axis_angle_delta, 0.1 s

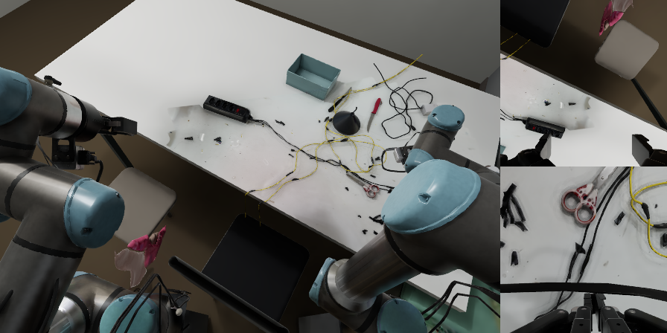R 458 -514 95, -1 -22 -98, 100 4 -2, 8. L 378 355 427, 48 -1 -88, 1 100 -1, 88. Camera 0 49 952, 49 -1 -87, 1 -100 2

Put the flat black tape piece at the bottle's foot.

right position: -1.9 -9.3 -3.2; rotation: -0.11 -0.10 -0.99 12.9; gripper: 0.0
